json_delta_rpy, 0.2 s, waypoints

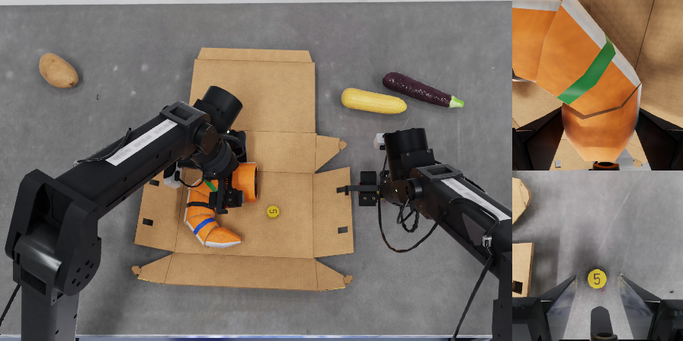R 371 -239 22, 41 1 -91, 2 -100 0, 46. L 376 26 36, 4 -36 -93, 100 -2 5, 70. Camera -15 -15 848, 46 2 -89, 2 -100 -1

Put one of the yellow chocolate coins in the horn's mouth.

{"right": {"position": {"x": 0.1, "y": 0.0, "z": -6.9}}, "left": {"rotation": {"roll": 0.1, "pitch": 0.1, "yaw": 0.0}, "grip": 0.32}}
